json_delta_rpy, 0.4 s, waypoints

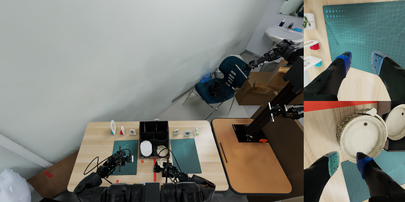R 212 -81 110, 32 13 -94, 94 -13 31, 23. L 293 216 145, 45 -19 -87, -89 0 -46, 29. Camera -96 -10 1241, 65 1 -76, -1 -100 -2

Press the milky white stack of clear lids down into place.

{"right": {"position": {"x": 0.0, "y": 0.4, "z": 0.0}, "rotation": {"roll": -0.1, "pitch": 0.0, "yaw": 0.1}}, "left": {"position": {"x": 68.9, "y": -103.0, "z": 13.5}, "rotation": {"roll": 3.3, "pitch": -1.2, "yaw": 5.4}, "grip": 0.00}}
